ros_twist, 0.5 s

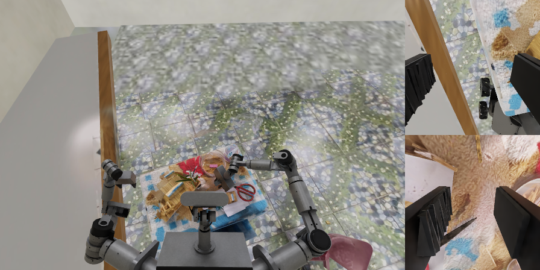R 431 -84 75, 12 21 -97, 83 52 21, 40. L 362 449 215, 4 -1 -100, 3 -100 1, 72. Camera -89 -5 1411, 56 2 -83, 1 -100 -1

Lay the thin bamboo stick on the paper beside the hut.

right_twist: {linear: {x: -0.020, y: 0.106, z: -0.041}, angular: {x: -0.34, y: 0.11, z: 0.20}}
right_gripper: {position: 0.040}
left_twist: {linear: {x: 0.000, y: 0.000, z: 0.000}, angular: {x: 0.00, y: 0.00, z: 0.00}}
left_gripper: {position: 0.072}
